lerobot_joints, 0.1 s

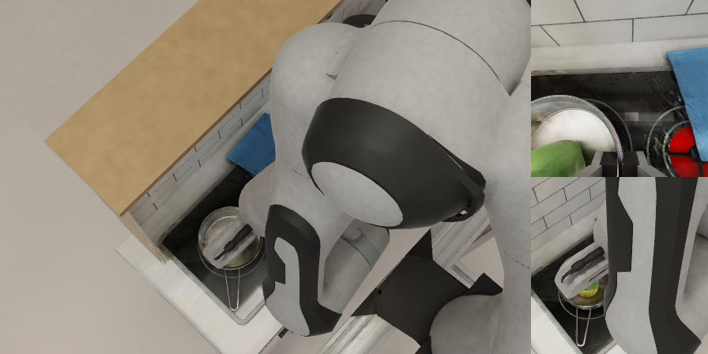R joints 3 33 8 -160 3 208 52, 368 83 43, 25 9 -96, 0 -100 -10, 4. Camera 181 251 1036, 21 -22 -95, -73 -68 0
{"j1.pos": 3.3, "j2.pos": 32.6, "j3.pos": 8.2, "j4.pos": -160.1, "j5.pos": 3.3, "j6.pos": 207.8, "j7.pos": 52.2, "grip.pos": 5}

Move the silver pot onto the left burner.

{"j1.pos": 3.6, "j2.pos": 36.5, "j3.pos": 7.7, "j4.pos": -158.4, "j5.pos": 3.3, "j6.pos": 210.1, "j7.pos": 51.8, "grip.pos": 0}
